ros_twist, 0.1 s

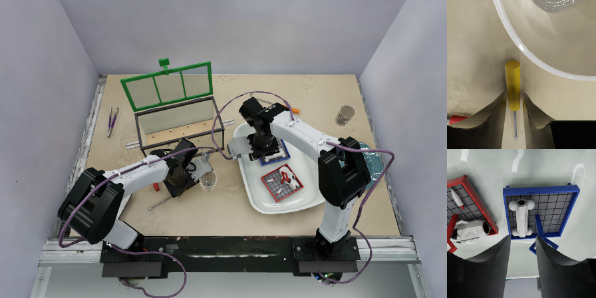R 316 -136 93, 8 3 -100, 95 29 8, 31. L 195 177 17, 10 -14 -99, -85 -52 -1, 20. Camera -150 22 976, 47 0 -88, -1 -100 0

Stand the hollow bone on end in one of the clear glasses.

right_twist: {linear: {x: 0.000, y: 0.000, z: 0.000}, angular: {x: 0.00, y: 0.00, z: 0.00}}
right_gripper: {position: 0.032}
left_twist: {linear: {x: 0.022, y: -0.012, z: -0.034}, angular: {x: 0.00, y: 0.00, z: 0.00}}
left_gripper: {position: 0.020}
